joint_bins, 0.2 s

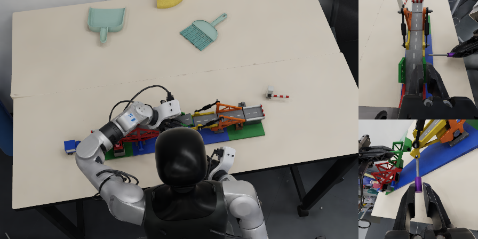R joints 22 -14 8 -44 62 29 -11, 218 -74 49, 84 41 -36, 5 -70 -71, 13. L joints -81 50 -64 2 -51 31 -42, 308 -22 101, 7 -75 -66, -100 -6 -4, 5. Camera -355 48 1332, 48 -5 -87, -10 -100 0

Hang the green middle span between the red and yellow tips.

128 128 128 128 128 128 128 0 126 127 125 130 132 124 122 0
